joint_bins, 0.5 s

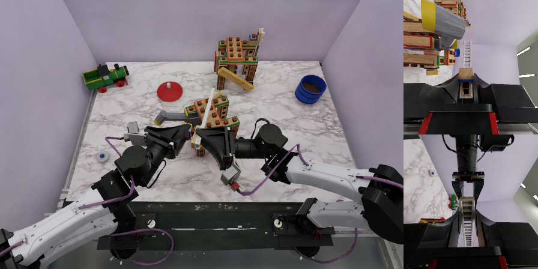R joints 48 74 33 45 -42 -84, 202 48 266, -1 100 4, 8 -4 100, 31. L joints -51 39 26 7 -24 -91, 227 94 267, 90 -44 -8, 7 -4 100, 31. Camera -107 49 848, 48 -1 -88, -1 -100 0

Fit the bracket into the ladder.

129 128 129 134 124 128 0 124 130 125 126 124 128 0
